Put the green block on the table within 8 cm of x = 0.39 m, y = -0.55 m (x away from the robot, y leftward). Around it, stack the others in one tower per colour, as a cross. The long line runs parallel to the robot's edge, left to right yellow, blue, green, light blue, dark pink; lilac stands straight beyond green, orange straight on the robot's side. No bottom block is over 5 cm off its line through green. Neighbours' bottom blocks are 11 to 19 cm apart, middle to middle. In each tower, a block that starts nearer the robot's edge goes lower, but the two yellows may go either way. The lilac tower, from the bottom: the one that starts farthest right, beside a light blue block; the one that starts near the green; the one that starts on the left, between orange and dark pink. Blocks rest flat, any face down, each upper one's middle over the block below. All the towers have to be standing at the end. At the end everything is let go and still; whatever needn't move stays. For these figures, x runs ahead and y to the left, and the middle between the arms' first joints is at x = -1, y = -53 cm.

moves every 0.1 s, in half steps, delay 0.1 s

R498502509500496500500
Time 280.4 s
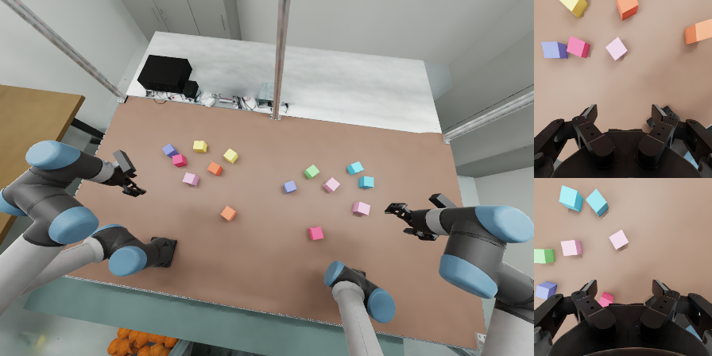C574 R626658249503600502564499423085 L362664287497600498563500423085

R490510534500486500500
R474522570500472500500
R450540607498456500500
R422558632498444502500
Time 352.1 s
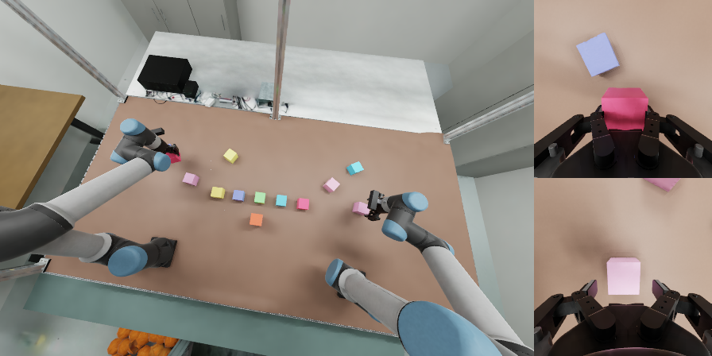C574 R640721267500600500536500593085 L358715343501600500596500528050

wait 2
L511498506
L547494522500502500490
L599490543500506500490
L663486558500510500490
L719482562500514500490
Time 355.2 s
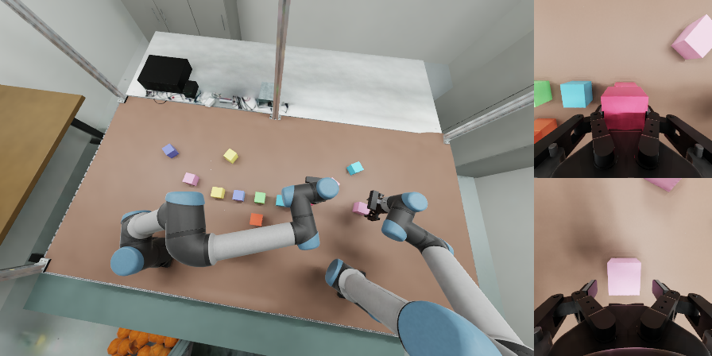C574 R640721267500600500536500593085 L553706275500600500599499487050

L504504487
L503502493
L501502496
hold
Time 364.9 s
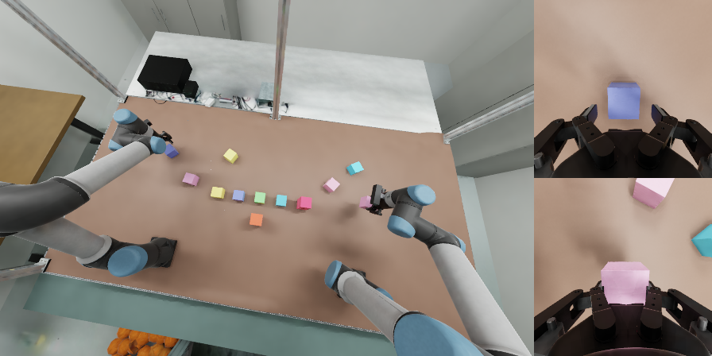C574 R635710276500600500534500594050 L340722361500600500577500564085

R372484643498490500490
R335488652498488500490
R296494651498488500490
R257502640500488500490
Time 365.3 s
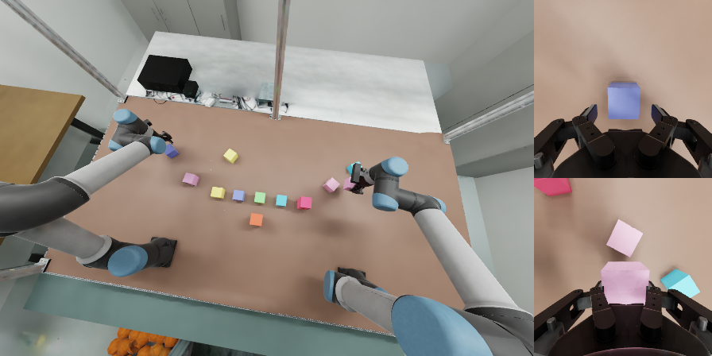C574 R607706304500600500527500596050 L340722361500600500577500564085

R225510617500488500490
R201520587498488500490
R305518544498492500490
R303522522498492500490
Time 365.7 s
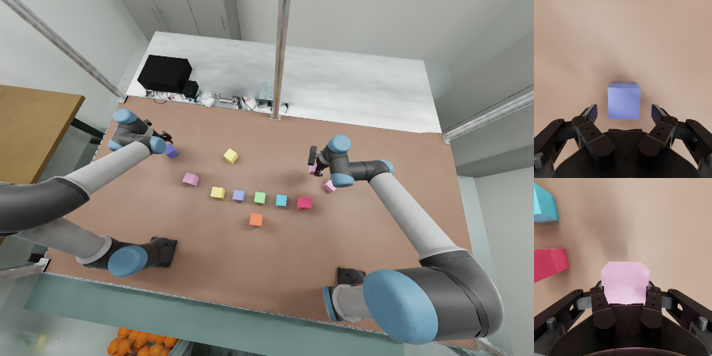C574 R558708322500600500521500598050 L340722361500600500577500564085

R279526504500492500490
R206536491498490500490
R237538465498492500490
R282536454498492500490
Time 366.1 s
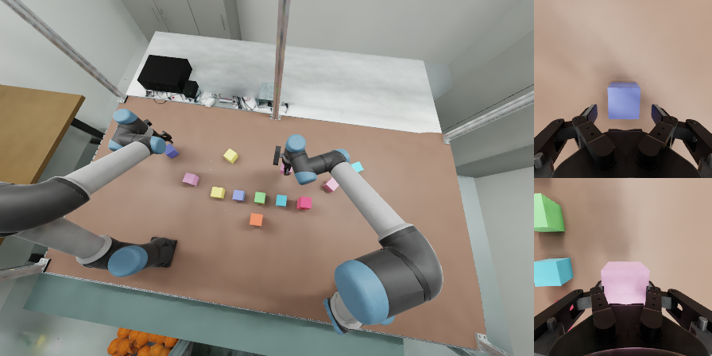C574 R516712321500600500516500599050 L340722361500600500577500564085

R335530453500494500490
R398522466
R454514482
R489510494
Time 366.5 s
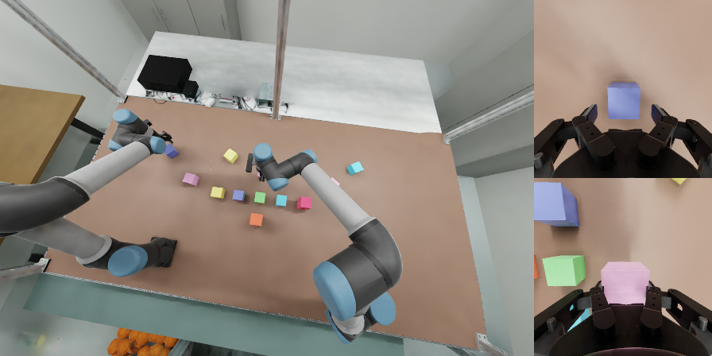C574 R494714315500600501513499599050 L340722361500600500577500564085

R497508496
R497508496
R497508496
R500506498
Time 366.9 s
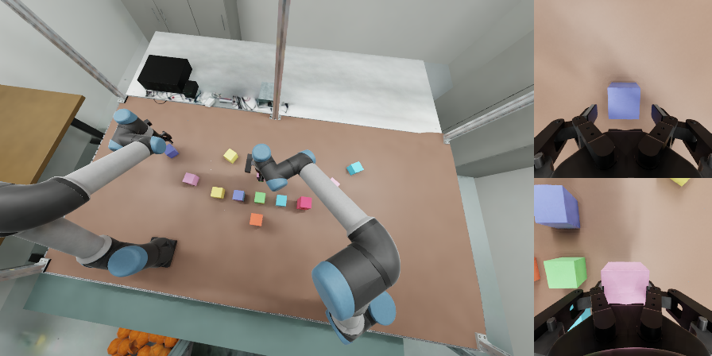C574 R494715315500600500513500599050 L340722361500600500577500564085

R500504498
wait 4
R500514500 L500504500
R500524500 L500508500
R500534500 L498512500
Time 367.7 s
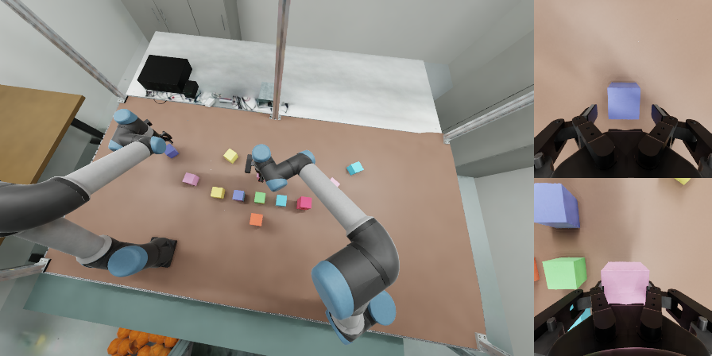C574 R494718314500600500513500599050 L340722361500600500577500564085

R500532500 L498514500
R500534500 L498514500
R500522500 L500508500
R500522500 L500516500
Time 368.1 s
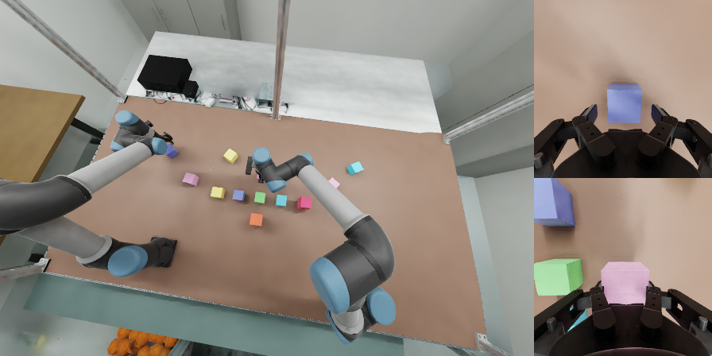C574 R494723314500600500513500599050 L340725361500600500577500564085

R500524500 L500524500
R500534500 L500532500
R500534500 L500532500
R500534500 L500532500
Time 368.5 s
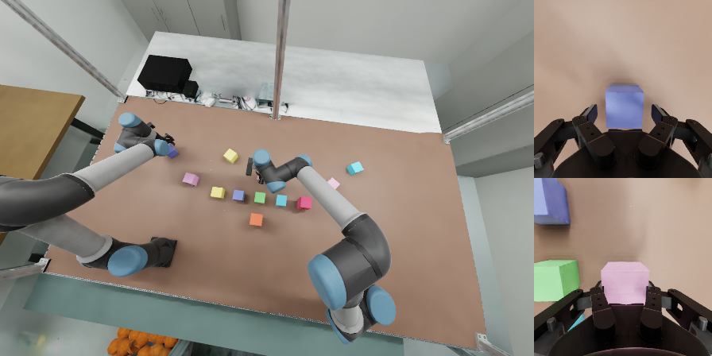C574 R494728314500600500513500599050 L340729361500600500577500564085

R500532500 L500532500
R500524500 L500524500
R500516500 L500516500
R500506500500500500535 L500506500500500500460
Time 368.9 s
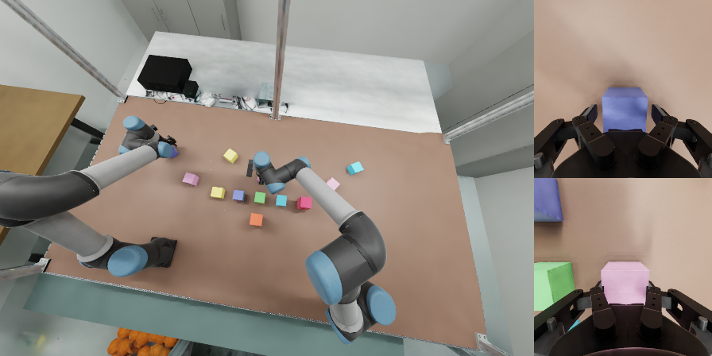C574 R494733314500600500513500599050 L340734361500600500577500564085

R500504500500500500535 L500502500500500500460
R500500500500500500535 L500500500500500500460
R500500500500500500527 L500500500500500500460
R500500500500500500514 L500500500500500500460
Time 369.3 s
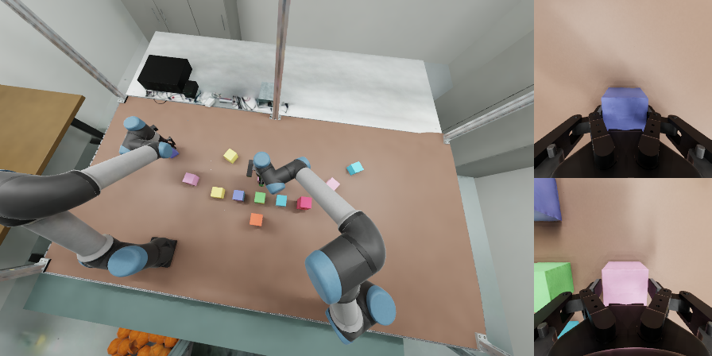C574 R494733314500600500513500599083 L340734361500600500577500564049

L500500500500500500460
L500500500500500500460
L500500500500500500460
hold
